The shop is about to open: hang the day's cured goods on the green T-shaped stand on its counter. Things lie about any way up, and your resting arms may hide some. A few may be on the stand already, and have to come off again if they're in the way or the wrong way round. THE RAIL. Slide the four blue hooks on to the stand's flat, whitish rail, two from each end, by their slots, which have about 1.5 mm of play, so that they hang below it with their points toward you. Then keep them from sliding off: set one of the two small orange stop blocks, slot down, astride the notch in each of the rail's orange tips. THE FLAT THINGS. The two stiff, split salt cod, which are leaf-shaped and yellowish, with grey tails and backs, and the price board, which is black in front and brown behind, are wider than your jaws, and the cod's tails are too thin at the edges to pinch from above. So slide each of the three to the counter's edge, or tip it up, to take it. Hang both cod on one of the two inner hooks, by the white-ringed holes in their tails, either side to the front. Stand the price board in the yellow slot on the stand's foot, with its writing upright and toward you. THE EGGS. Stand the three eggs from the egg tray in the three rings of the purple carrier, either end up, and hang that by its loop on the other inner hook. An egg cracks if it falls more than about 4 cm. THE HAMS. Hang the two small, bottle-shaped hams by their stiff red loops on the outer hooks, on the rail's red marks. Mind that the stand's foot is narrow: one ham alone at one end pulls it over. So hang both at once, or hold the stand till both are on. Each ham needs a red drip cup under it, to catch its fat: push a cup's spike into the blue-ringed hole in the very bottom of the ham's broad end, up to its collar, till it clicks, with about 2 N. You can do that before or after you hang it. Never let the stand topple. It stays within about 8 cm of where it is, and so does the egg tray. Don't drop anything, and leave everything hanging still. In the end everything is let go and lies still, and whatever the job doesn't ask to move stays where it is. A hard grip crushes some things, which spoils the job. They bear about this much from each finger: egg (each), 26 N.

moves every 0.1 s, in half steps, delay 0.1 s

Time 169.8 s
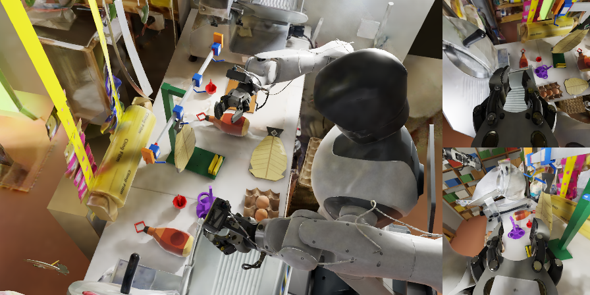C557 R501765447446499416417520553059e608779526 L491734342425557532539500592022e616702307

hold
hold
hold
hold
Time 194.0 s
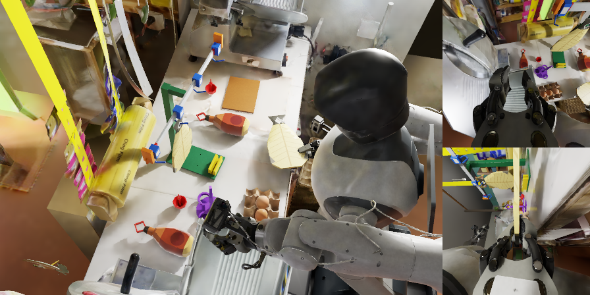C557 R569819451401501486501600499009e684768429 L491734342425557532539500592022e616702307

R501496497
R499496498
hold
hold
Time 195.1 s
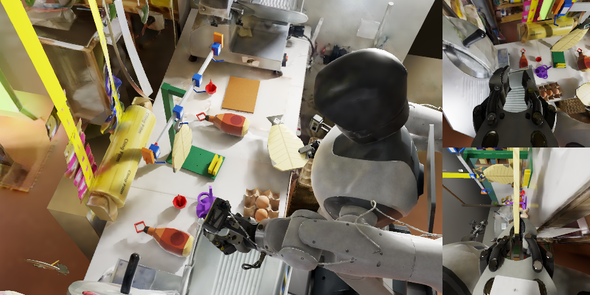C557 R570819449402500478499600505009e686770435 L491734342425557532539500592022e616702307

R505502496528464505492e517526599
R502502499532460508492e511528615
R498498501535456511492e501528626
R493494503541454513492e489526636
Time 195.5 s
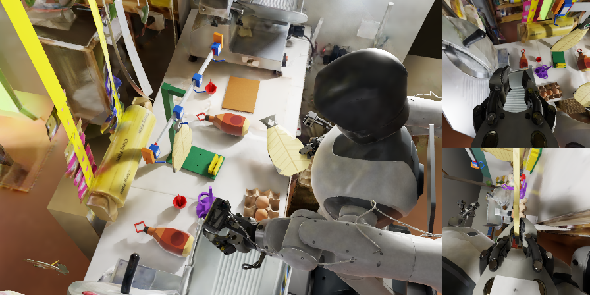C557 R570819448411503455491597524009e688774455 L491734342425557532539500592022e616702307

R486488504542452517492e475522642
R480482504544452520492e460518644
R476478504545452524492e447512639
R471474499543452525492e435506631
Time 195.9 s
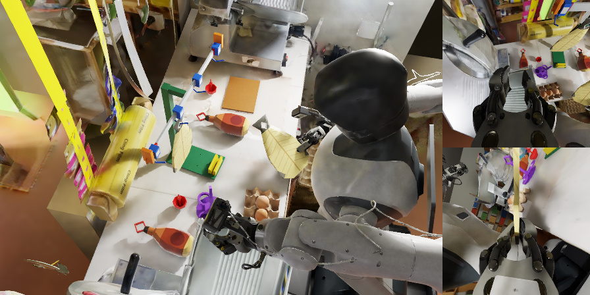C557 R567815449430510430468584544009e683778482 L491734342425557532539500592022e616702307

R468468497542454525492e426498622
R468464492538456527492e421490609
R471464489536460528492e421484593
R473464488531466526492e424480577
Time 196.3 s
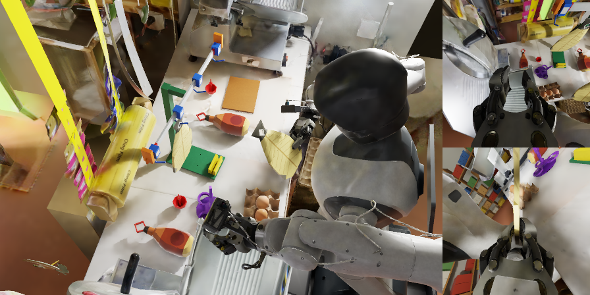C557 R562809447452521415439562550009e669777505 L491734342425557532539500592022e616702307

R478468485527470521492e431480561
R481472486521476519492e440482548
R484478489515482515492e455484533
R491488493510490509492e471490519
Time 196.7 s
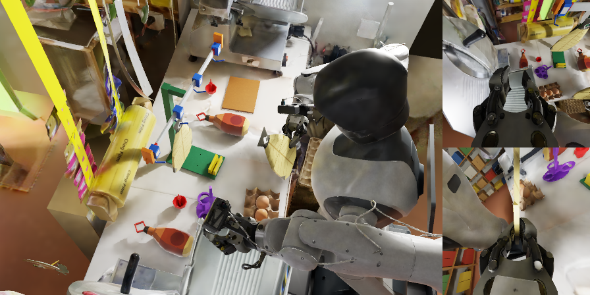C557 R558803443465530411422544545009e656774517 L491734342425557532539500592022e616702307

R494494501503496503492e488496507
R496496502
R497500503
R497500503
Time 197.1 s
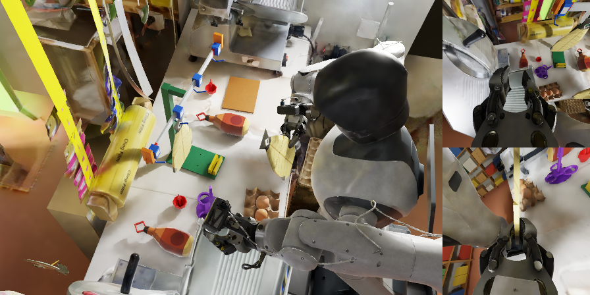C557 R558802443468532411419541543009e653773519 L491734342425557532539500592022e616702307

R497500503
R495500504
R496500502
hold
hold
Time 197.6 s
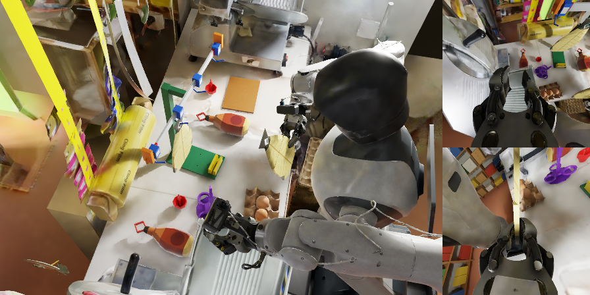C557 R557802443468532411420541544009e652772519 L491734342425557532539500592022e616702307

hold
R494500502e496498502
R477500508500504500492e481490512
R454498516498506501492e462478523
R434498520499506503492e440470533
R415496520499508503491e417466536
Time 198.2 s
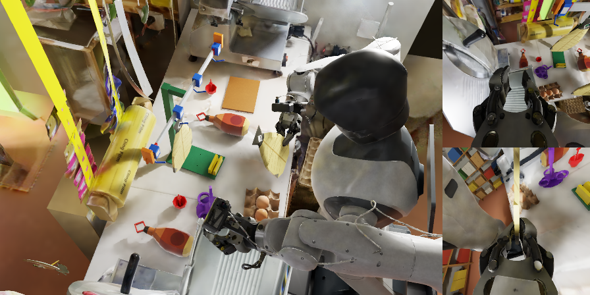C557 R548801446463530412421540546009e645769523 L491734342425557532539500592022e616702307

R398490512496508506492e401464534
R384484500493506509492e386468530
R377482488492506512491e375474519
R375474474491506515491e372478508
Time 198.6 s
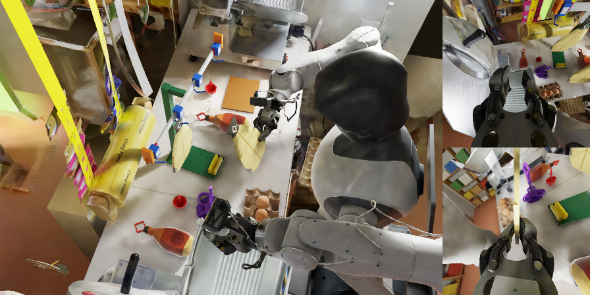C557 R528798447456523413422538550009e627764528 L491734342425557532539500592022e616702307

R381466458489504516492e375486498
R390460448486502517491e381494487
R406460445486500517492e394500481
R424466446487500515492e412504477
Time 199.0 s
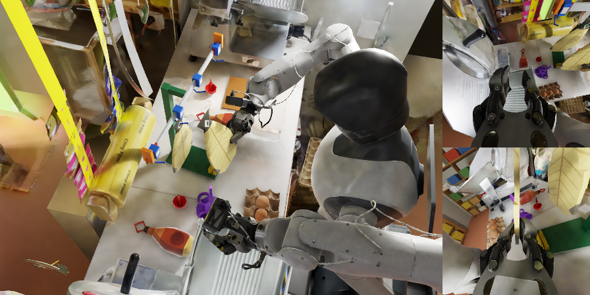C557 R504790440450509414420533550009e604761528 L491734342425557532539500592022e616702307

R446472456490500511491e435506480
R469484470494500507492e461504486
R486492489e484502494
R497498497
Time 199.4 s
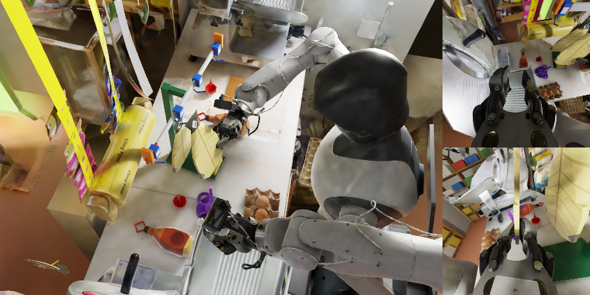C557 R494785433449500414418531548009e592762524 L491734342425557532539500592022e616702307

hold
hold
R500496500
R500496500
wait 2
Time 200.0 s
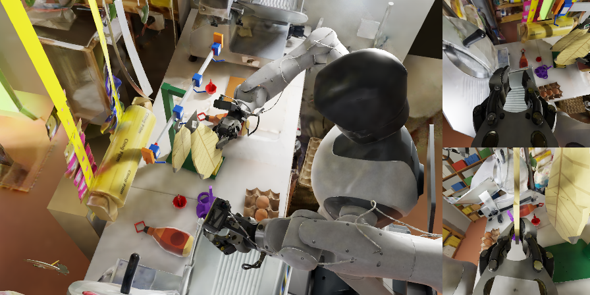C557 R494785433449500414418531548009e592762524 L491734342425557532539500592023e616702307

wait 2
R496502502
R491504504
R489504505
R491504504
R490504502497500499492
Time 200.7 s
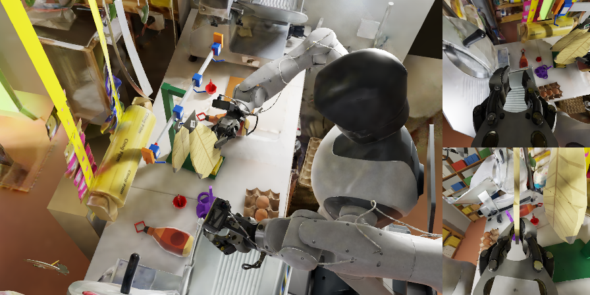C557 R493786434449500414418531548009e591762524 L491734342425557532539500592023e616702307

R491504504
R491506504
R489506505
R488506503
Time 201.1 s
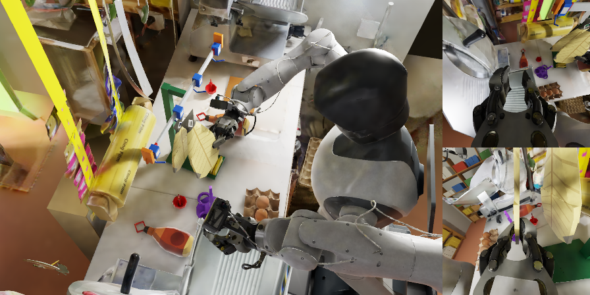C557 R491787434449499414418532548009e590763523 L491734342425557532539500592023e616702307

R492504501
R494504502
R493506503
R489508505
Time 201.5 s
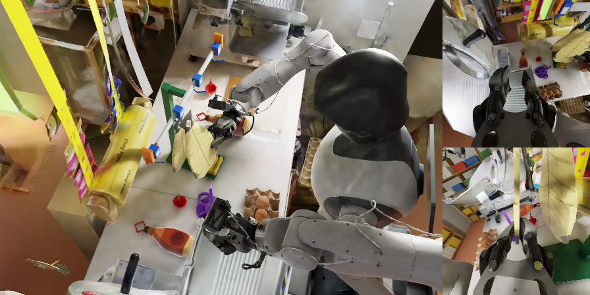C557 R490788435449499414418532548009e589763523 L491734342425557532539500592023e616702307

R492504501
R492504501
R491504504501500502491
R489506505502502504492
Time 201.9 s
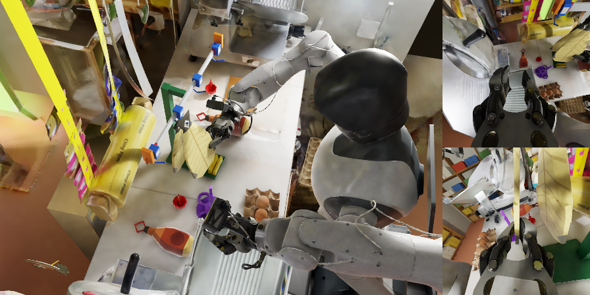C557 R488789436449499414418531548009e587763522 L491734342425557532539500592023e616702307

R489506505
R493504503503500501492
R491502504503500503491
R488502503502502506492
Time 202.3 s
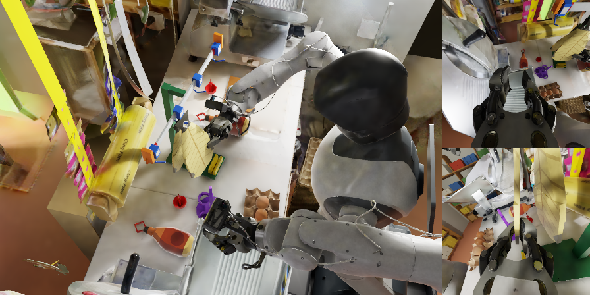C557 R487790436449500414418529549009e586764522 L491734342425557532539500592023e616702307

R489502505502502506492
R489506505504502505492
R489504505
R489504505502502504492
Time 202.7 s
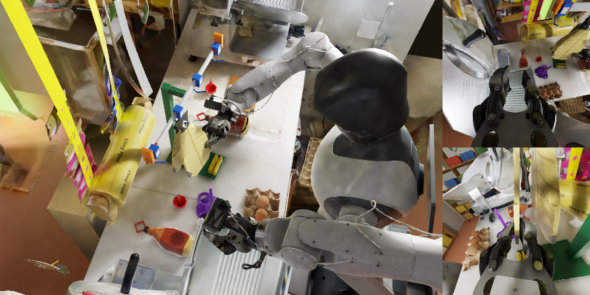C557 R485790437448500415417525550009e585764521 L491734342425557532539500592023e616702307

R489504505502502506492
R489504505
R487504506502502506492
R488504503504502505491
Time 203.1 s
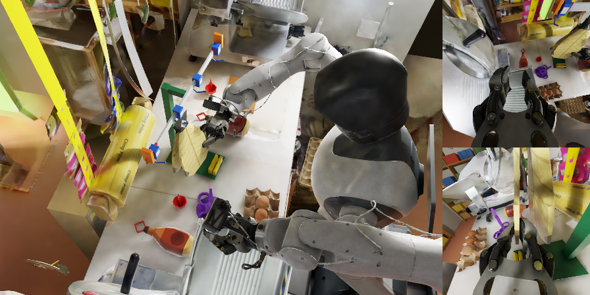C557 R483791438447499415417522552009e584765521 L491734342425557532539500592023e616702307

R492504501
hold
hold
hold
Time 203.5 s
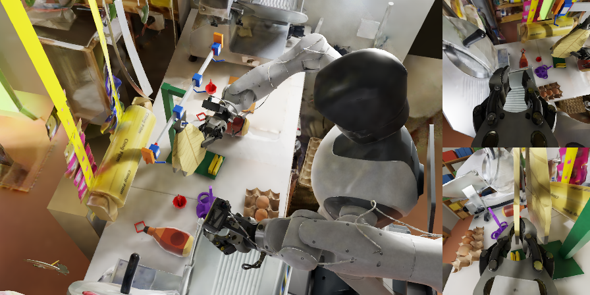C557 R482792439446500416417520553009e584765520 L491734342425557532539500592023e616702307

hold
R500500500500500500529
R500500500500500500529
R500500500500500500523
R500502500500500500506
